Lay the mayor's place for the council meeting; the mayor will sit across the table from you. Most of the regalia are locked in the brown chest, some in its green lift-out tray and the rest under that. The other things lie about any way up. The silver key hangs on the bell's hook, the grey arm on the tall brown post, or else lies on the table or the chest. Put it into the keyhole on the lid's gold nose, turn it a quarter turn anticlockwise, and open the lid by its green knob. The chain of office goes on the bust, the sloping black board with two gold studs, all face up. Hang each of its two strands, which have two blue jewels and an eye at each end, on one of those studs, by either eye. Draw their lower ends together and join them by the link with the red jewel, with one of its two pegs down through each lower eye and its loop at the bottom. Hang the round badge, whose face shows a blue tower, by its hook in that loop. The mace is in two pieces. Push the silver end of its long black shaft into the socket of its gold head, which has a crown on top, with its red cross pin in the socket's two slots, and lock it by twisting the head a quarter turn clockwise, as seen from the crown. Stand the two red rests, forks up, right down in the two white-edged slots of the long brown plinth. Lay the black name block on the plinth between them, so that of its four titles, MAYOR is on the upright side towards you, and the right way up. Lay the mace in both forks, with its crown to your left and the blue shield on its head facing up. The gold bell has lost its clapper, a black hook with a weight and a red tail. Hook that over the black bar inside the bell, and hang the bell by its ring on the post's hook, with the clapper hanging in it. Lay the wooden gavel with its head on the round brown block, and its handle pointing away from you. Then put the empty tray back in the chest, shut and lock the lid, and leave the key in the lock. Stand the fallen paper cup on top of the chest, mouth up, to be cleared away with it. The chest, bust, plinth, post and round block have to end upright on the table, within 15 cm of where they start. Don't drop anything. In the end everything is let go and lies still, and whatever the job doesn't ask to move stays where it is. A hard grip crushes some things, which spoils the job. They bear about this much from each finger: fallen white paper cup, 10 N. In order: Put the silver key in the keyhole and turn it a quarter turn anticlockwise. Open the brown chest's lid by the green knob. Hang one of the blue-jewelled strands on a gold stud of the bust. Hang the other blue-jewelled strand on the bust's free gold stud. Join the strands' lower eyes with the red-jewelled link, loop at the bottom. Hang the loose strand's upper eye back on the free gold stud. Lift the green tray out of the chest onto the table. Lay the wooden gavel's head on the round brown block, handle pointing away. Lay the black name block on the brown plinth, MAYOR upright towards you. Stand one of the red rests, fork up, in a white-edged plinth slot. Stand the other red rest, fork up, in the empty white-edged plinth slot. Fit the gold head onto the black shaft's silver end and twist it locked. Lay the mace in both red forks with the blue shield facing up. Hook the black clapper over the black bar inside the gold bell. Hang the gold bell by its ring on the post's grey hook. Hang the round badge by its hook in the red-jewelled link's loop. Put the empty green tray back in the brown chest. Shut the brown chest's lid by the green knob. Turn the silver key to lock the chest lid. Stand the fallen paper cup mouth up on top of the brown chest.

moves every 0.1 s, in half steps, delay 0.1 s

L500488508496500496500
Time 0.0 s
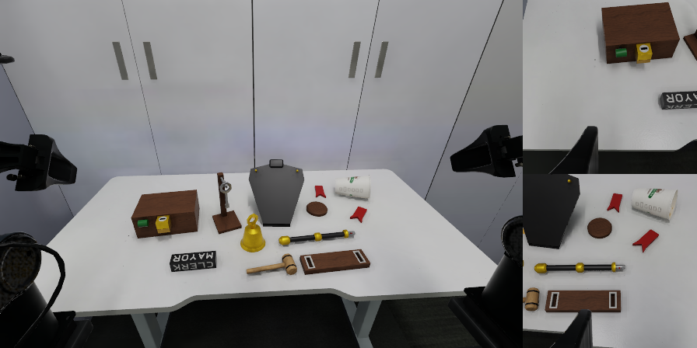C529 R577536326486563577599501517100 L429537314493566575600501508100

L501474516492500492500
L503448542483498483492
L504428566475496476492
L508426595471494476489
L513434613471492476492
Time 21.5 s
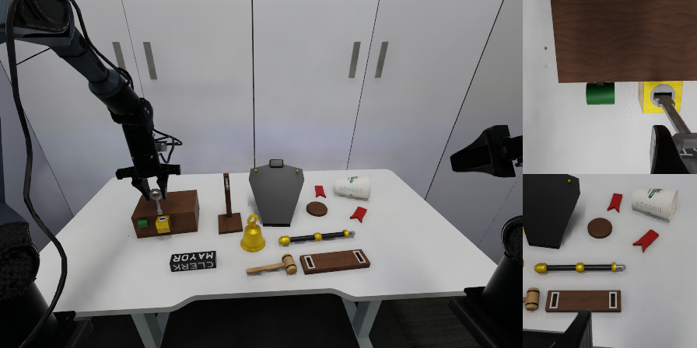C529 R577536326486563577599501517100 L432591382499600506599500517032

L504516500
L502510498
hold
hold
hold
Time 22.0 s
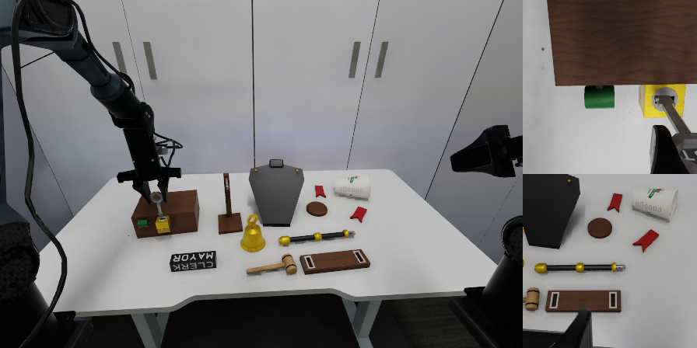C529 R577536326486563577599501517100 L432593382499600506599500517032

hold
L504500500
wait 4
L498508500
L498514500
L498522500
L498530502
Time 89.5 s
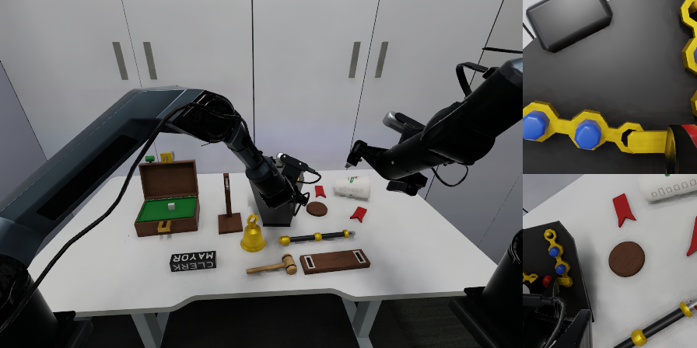C529 R561567372491567574588540474100 L519601410516551585589529466015

L492512502
L492512502
L492512502
L492512502
L492512502
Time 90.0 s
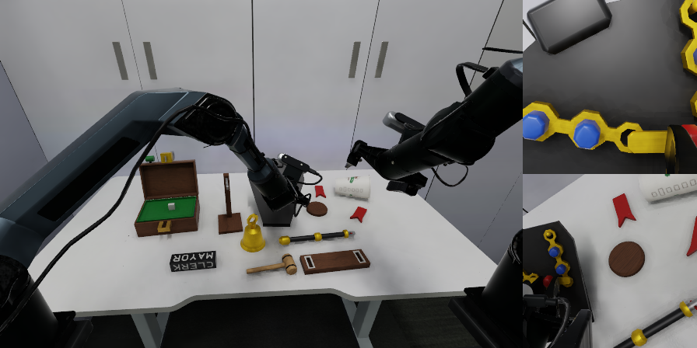C529 R561567372491567574588540474100 L519601410515550586589530467015

L492510502
L494510502
L494510500
L492508500
L488506501496502500490
L488506501494504498490
L488506499492506496490
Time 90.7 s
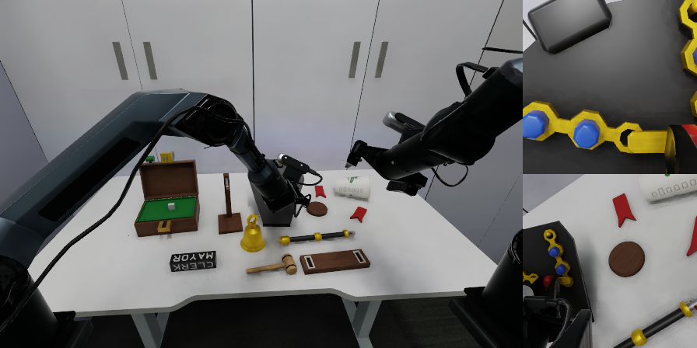C529 R561567372491567574588540474100 L519601410515549586590530467015

L488506499490506495490
L490506497490506495490
L490504497492506496490
L490504495492506496490
L490502495492506496490
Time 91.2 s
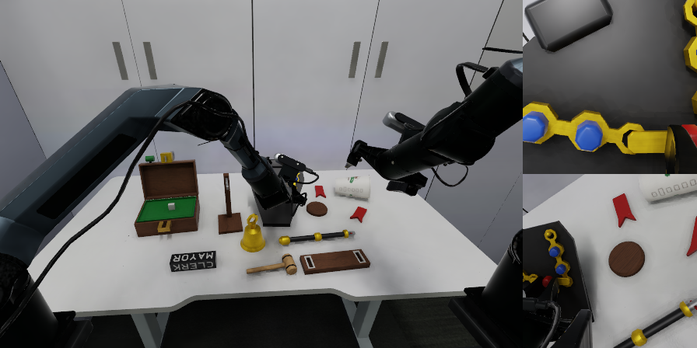C529 R561567372491567574588540474100 L518602410521551584589526462015

L492500496492506496490
L494494496492506496490
L498492496494506494490
L498492498494506494490
L498490498494506492490
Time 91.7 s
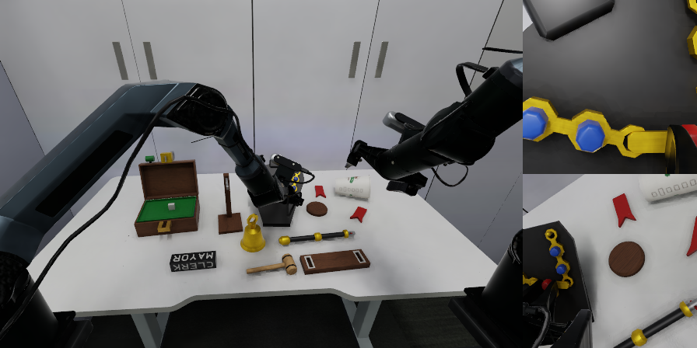C529 R561567372491567574588540474100 L517603410525553581588522458015

L498492496494506494490
L500492496494504496490
L500492496
L500494498
L500494498
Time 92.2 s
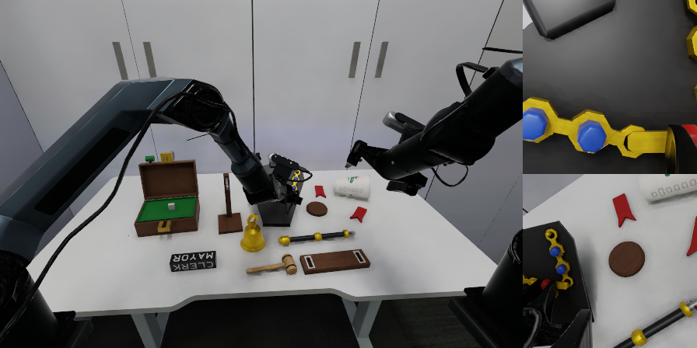C529 R561567372491567574588540474100 L517603410528554579588519456015

L500494498
L500494498
L500494500
L500494502
L502492502
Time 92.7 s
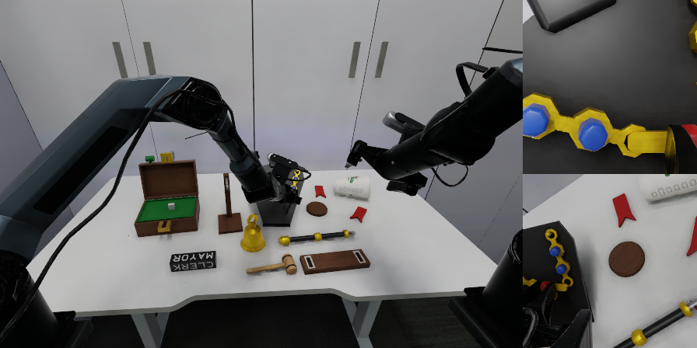C529 R561567372491567574588540474100 L516603409528555578588518456015

L502494502
L502494502
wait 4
L502496502502508508490
L504496502503518516490
L506498502503514516490
L508500498503508512490
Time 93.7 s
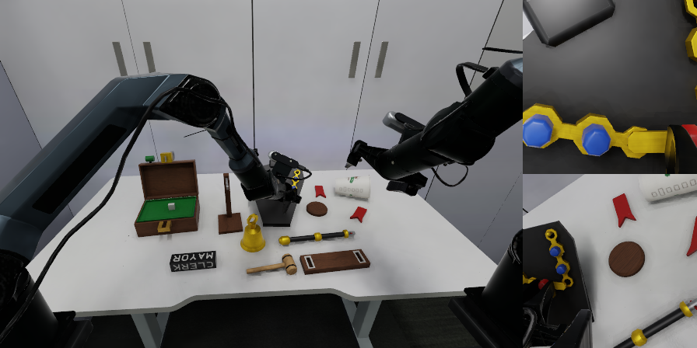C529 R561567372491567574588540474100 L517602410530556578585522452015

L508502498504500508490
L508502500504496506490
L508504500504494504490
L504508500506494506490
L502512498504494506490
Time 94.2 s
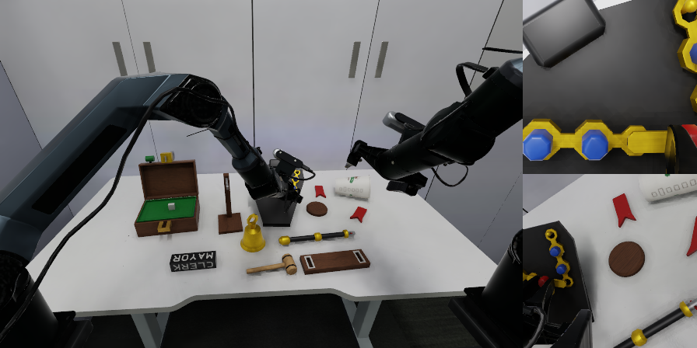C529 R561567372491567574588540474100 L518600410527555579583528452015

L502514498504496506490
L502514498504496506490
L502512500504496506490
L502514500504494506490
L502514498506494506490
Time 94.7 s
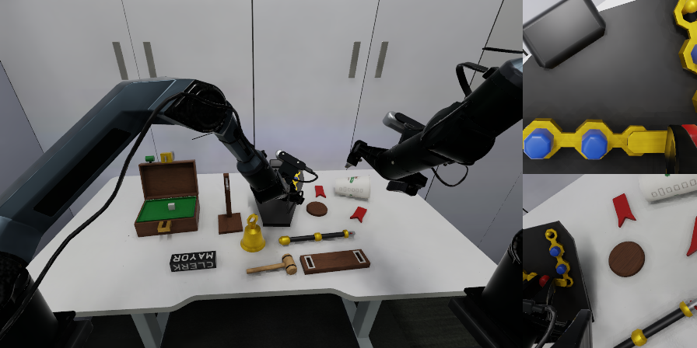C529 R561567372491567574588540474100 L518601410523553581584532456015

L502514498506492506490
L502514498506492506490
L502512498504494506490
L500512498
L500514498
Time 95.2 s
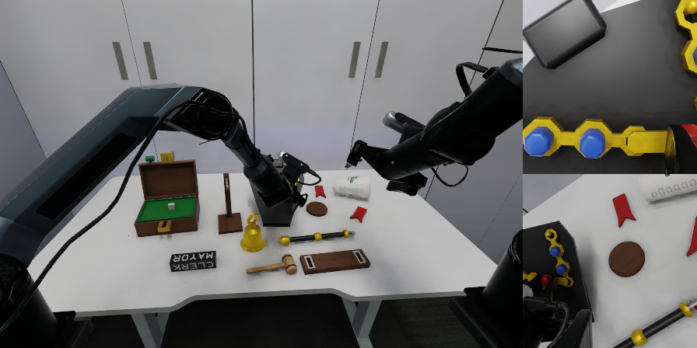C529 R561567372491567574588540474100 L518601411518551584585536461015

L500514498
L500514498
L498512498
L496512498
L496512498
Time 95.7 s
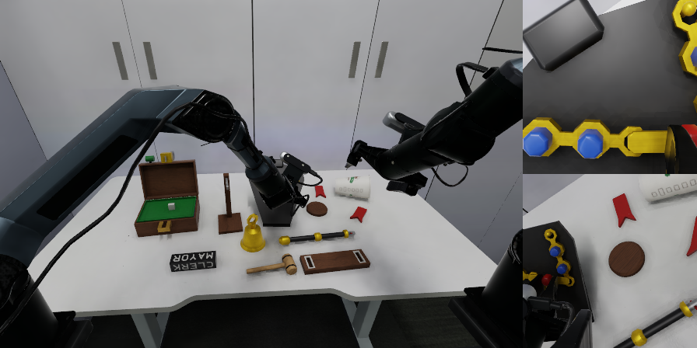C529 R561567372491567574588540474100 L519601411517550585585537461015

L496512498
L492508502496502500490
L488508501496504498490
L490508499494506496490
L492506498490506495490
L492506498490506495490
L492506496490506495490
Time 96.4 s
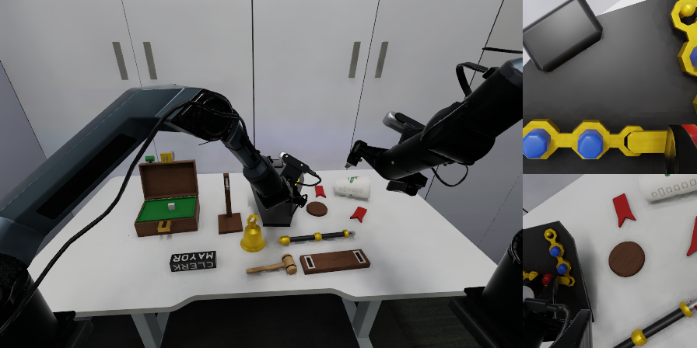C529 R561567372491567574588540474100 L519601411520550584584535459015

L492504496490506495490
L494498496492506496490
L498490498494506494490
L500490498494508494490
L500490498494508494490
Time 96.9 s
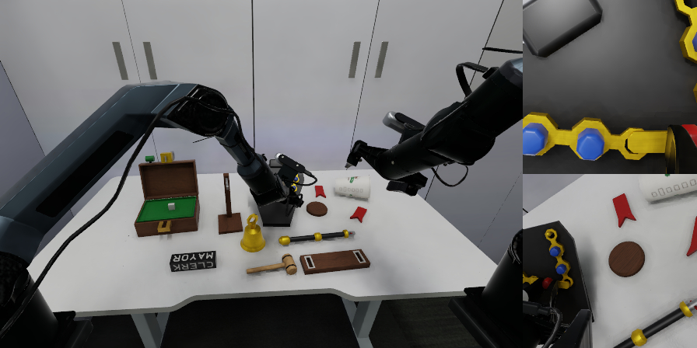C529 R561567372491567574588540474100 L518603410524554581584531455015

L500490496492508492490
L500490496492508492490
L500490496492508492490
L500490496494506494490
L502492496494504496490
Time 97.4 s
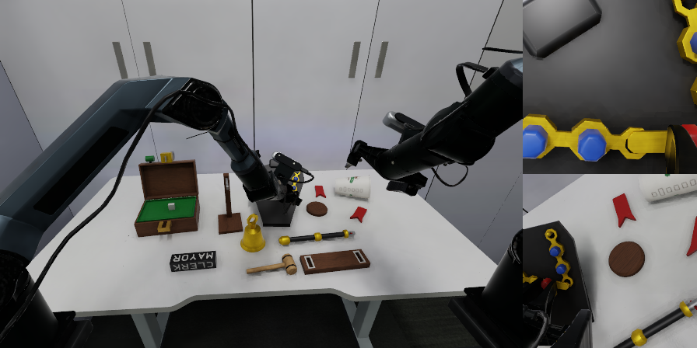C529 R561567372491567574588540474100 L517602410529555578583526450015

L502492496
L500492498
L500494498
L500494498
L500494500
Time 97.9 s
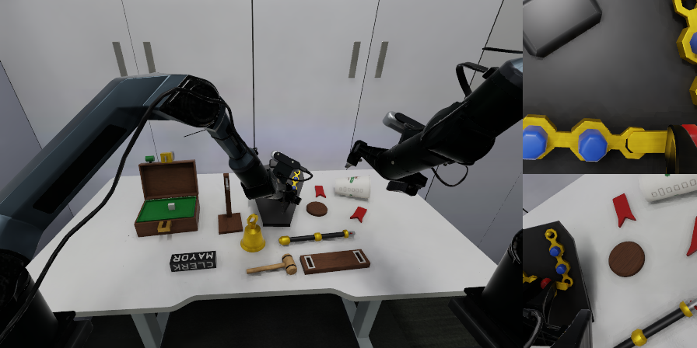C529 R561567372491567574588540474100 L517602410531557577583524449015

L500494500
L500494500
L500494502
L502494502
L502496502
